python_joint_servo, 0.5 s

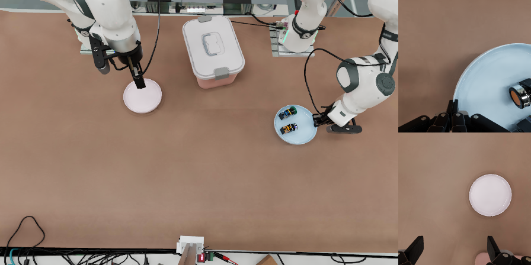R joints 19 -3 21 -112 0 110 110, 427 -180 354, 1 -1 -100, -95 -33 0, 89. L joints 13 12 -9 -139 -11 150 13, 486 540 82, 0 -12 -99, 1 -99 12, 3. Camera 869 26 1056, -33 0 -94, -1 100 0
right.servo_j([0.325, -0.047, 0.363, -1.951, -0.003, 1.913, 1.915])
right.gripper.move(0.089)
left.servo_j([0.226, 0.216, -0.150, -2.430, -0.197, 2.618, 0.225])
left.gripper.move(0.003)

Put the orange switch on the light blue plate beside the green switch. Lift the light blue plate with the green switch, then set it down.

right.servo_j([0.325, -0.048, 0.363, -1.947, -0.003, 1.913, 1.915])
left.servo_j([0.244, 0.364, -0.155, -2.407, -0.206, 2.727, 0.288])
left.gripper.move(0.000)
